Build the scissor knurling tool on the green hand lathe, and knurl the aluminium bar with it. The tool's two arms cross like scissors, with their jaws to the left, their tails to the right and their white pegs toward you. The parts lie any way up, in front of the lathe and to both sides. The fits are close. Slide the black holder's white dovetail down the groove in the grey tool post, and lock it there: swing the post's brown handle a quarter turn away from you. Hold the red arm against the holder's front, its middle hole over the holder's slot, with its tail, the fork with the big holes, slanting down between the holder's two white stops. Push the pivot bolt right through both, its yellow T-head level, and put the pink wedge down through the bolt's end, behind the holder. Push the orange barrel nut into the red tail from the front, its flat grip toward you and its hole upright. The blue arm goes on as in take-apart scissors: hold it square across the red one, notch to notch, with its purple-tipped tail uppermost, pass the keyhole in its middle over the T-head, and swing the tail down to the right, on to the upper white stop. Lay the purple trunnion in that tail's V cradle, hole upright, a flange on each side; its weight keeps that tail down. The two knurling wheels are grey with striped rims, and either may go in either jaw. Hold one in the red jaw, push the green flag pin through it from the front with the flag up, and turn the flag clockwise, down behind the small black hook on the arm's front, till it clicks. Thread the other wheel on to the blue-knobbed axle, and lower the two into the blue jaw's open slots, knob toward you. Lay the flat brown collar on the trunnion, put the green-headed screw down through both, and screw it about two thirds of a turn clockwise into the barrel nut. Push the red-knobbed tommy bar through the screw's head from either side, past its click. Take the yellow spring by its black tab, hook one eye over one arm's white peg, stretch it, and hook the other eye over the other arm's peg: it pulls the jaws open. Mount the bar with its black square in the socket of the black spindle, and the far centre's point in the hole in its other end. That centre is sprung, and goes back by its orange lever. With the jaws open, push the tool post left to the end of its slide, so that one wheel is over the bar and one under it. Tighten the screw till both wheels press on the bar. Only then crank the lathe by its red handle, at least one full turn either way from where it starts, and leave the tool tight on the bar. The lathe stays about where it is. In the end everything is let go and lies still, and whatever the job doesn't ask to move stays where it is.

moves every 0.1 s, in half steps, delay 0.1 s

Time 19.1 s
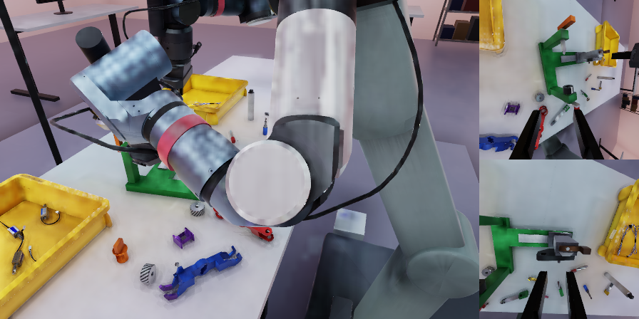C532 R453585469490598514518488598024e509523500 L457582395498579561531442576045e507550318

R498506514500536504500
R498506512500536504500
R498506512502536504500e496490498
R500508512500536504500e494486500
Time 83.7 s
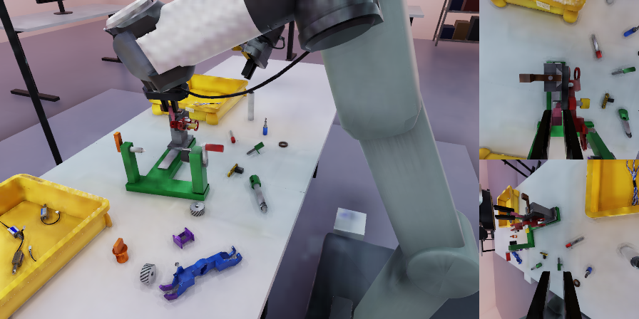C532 R502582505456579458531558576016e594524524 L449592463505597525598500480013e462528384

L502506500
L502506500
L500506500
L500504500
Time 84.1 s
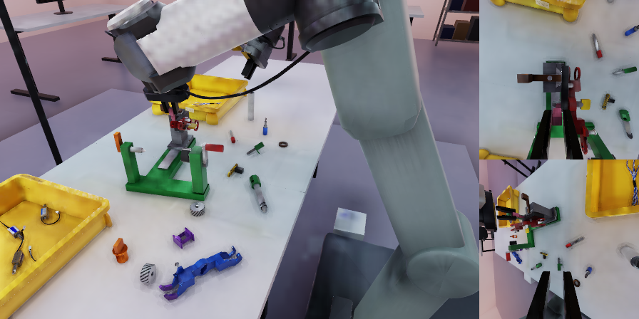C532 R502582505456579458531558576016e594524524 L449593463505597525598500480013e462528384

L500504500
L500506500
L500506500
L500506500
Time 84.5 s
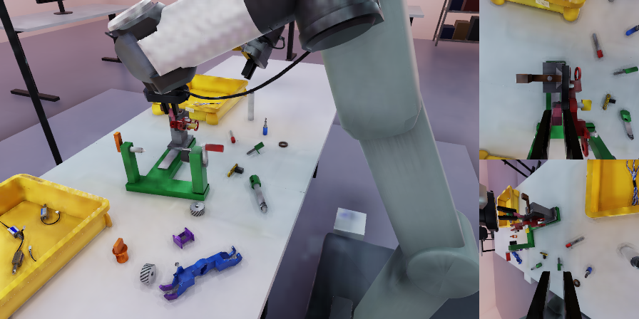C532 R502582505456579458531558576016e594524524 L449594463505597525598500480013e462529384

L500506500
L500506500
L500504500
L500504500
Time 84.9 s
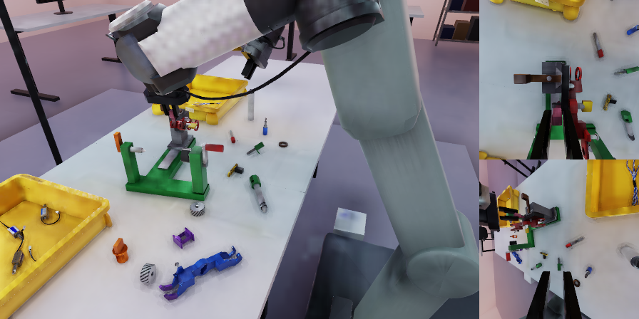C532 R502582505456579458531558576016e594524524 L449595463505597525598500480013e463529384

L500506500
L500506500
L500506500
L500506500
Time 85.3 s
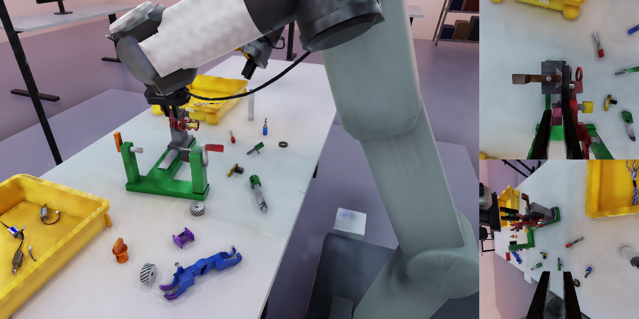C532 R502582505456579458531558576016e594524524 L449596463505597525598500480013e463529384

L500506500
L502506500
L500500500
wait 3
L500500500500500500514
L500500500500500500507
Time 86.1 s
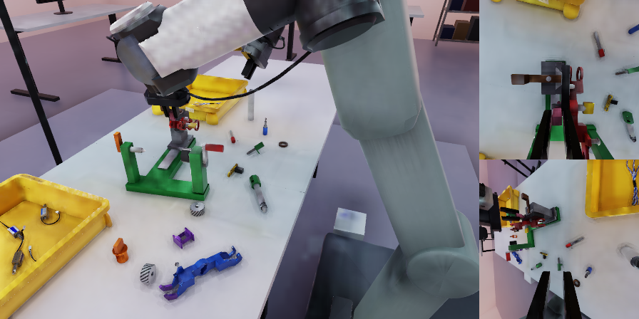C532 R502582505456579458531558576016e594524524 L449596463505597525598500480014e463530384

hold
hold
hold
hold
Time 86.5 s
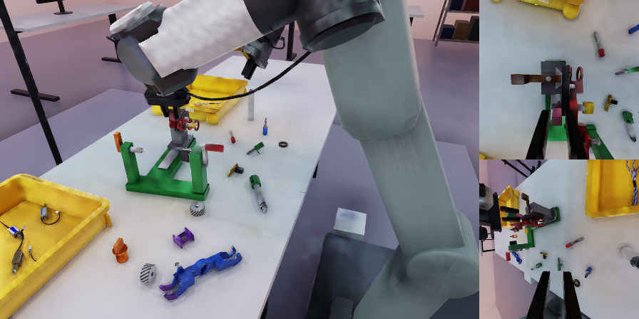C532 R502582505456579458531558576016e594524524 L449596463505597525598500480020e463529384

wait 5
L498478494
L498458488
L485450464498500500500
L477452442496500500500
L468464417494498502500
